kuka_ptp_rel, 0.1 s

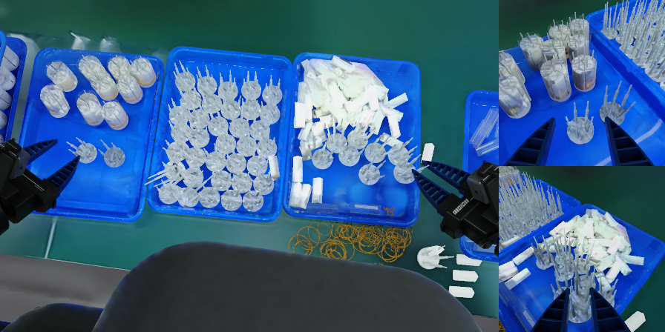R joints 14 -51 3 -94 63 -44 0, 335 -270 131, 57 66 -49, 75 -66 -1, 19. L joints 27 32 13 -96 -76 -41 -3, 295 345 88, 75 -40 -53, -47 -88 1, 48. Camera 128 -7 931, 22 3 -98, 13 -99 0

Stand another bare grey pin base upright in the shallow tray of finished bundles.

R: PTP_REL {A1 -1.04, A2 -1.44, A3 2.73, A4 -3.95, A5 3.44, A6 3.62, A7 4.67}
R: GRIP(12.2)
L: PTP_REL {A1 -0.31, A2 0.03, A3 -1.35, A4 -3.39, A5 -3.90, A6 0.26, A7 -3.37}
L: GRIP(48.4)
